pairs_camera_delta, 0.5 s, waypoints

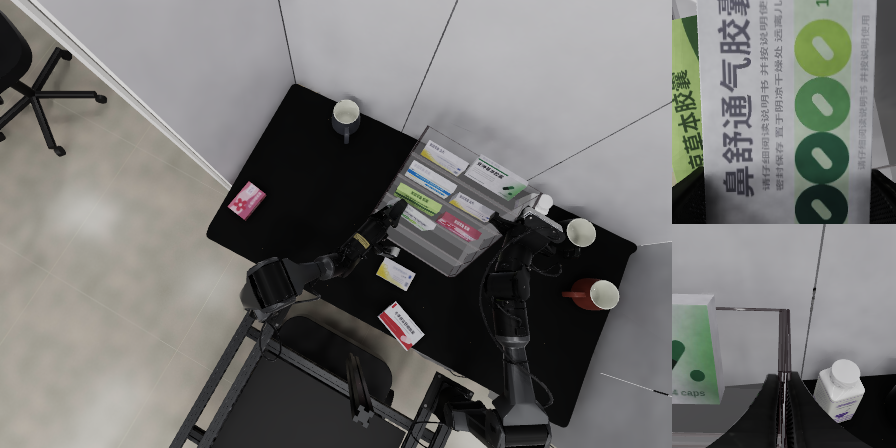R 430 -25 767, 50 -68 54, 84 54 -10, 2. L 164 -46 937, 70 -69 20, -22 7 97, 72. Camera 1065, 0 -17 -98

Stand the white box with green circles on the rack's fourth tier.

R: position x=+0 y=+0 z=+0 grip=-2 | L: position x=-4 y=+10 z=+12 rotation rx=-1.8 ry=-1.9 rz=+1.0 grip=+11
